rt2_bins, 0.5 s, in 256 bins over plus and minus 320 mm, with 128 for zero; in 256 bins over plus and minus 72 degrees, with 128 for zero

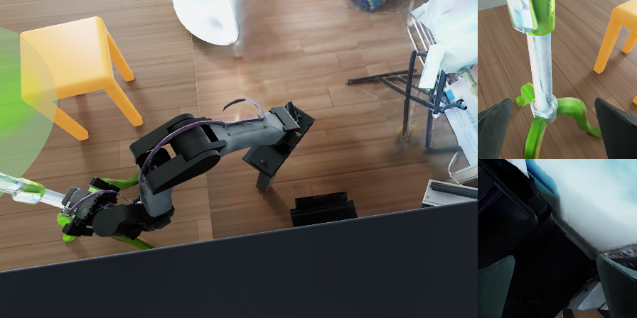R 279 -254 319, 85 1 -53, 1 -100 0, 87. L -316 -155 6, -96 -27 -7, -28 96 2, 87. Camera 91 -3 698, -21 27 -94, 79 61 0

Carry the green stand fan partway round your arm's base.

0 128 128 128 128 128 128 0 124 122 123 129 125 123 0
